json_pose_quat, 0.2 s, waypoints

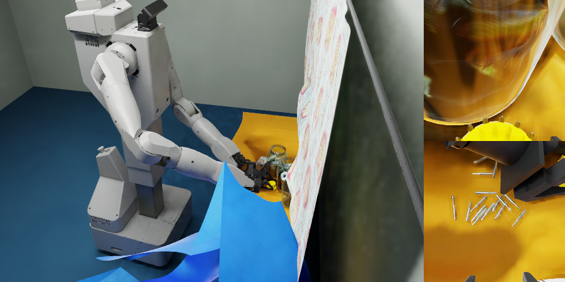R 642 -163 135, -7 74 -67, 100 9 0, 25. L 725 5 19, 86 5 -51, 6 -100 1, 61. Base. Camera 889 -1491 1303, -26 78 -56, 95 31 0
{"right": {"position": [0.642, -0.163, 0.135], "rotation": [0.302, -0.615, -0.675, -0.274], "gripper": 0.025}, "left": {"position": [0.725, 0.005, 0.019], "rotation": [0.011, -0.867, -0.027, -0.497], "gripper": 0.061}, "base": [0.000, 0.000, 0.000]}

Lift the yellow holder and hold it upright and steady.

{"right": {"position": [0.642, -0.163, 0.136], "rotation": [0.301, -0.615, -0.675, -0.275], "gripper": 0.024}, "left": {"position": [0.726, 0.007, 0.018], "rotation": [0.013, -0.867, -0.029, -0.498], "gripper": 0.037}}
